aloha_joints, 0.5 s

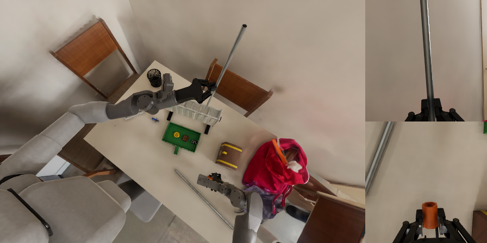R joints 84 75 -107 -91 14 -10 63, 361 -342 63, -2 34 -94, 95 31 9, 20. L joints -60 18 59 -83 -56 -3 7, 614 -107 447, 67 -68 32, -71 -70 0, 9. Camera 353 -161 871, 22 16 -96, 58 -81 0
[-1.051, 0.311, 1.026, -1.446, -0.981, -0.051, 0.118, 0.12, 1.467, 1.307, -1.867, -1.583, 0.243, -0.175, 1.104, 0.27]

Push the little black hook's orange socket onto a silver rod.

[-1.051, 0.311, 1.026, -1.446, -0.981, -0.051, 0.118, 0.00, 1.428, 1.410, -1.857, -1.626, 0.374, -0.206, 0.950, 0.00]
